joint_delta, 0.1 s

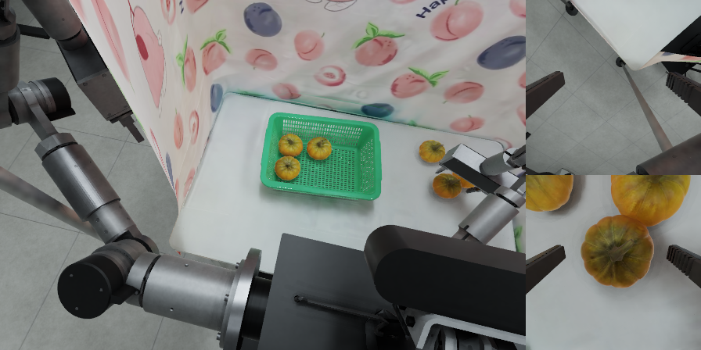R joints 139 -114 -61 -90 -41 105 -4, 484 -321 71, 28 -8 -96, -43 -90 -5, 92. L joints -31 43 -37 -92 -130 142 -29, 263 469 421, 0 -4 -100, -69 -72 2, 92. Camera -19 142 890, 43 10 -90, 23 -97 0

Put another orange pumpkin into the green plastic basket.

R482500502504509478504501
